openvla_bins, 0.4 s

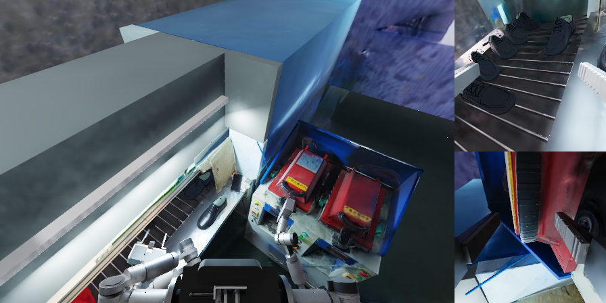R 380 272 1161, 42 -51 75, -13 79 60, 53. L -393 460 1063, 1 -45 89, 95 29 13, 92. Camera 1267, 0 -68 -73

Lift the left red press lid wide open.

136 119 143 133 131 125 128 128 128 128 128 128 128 255
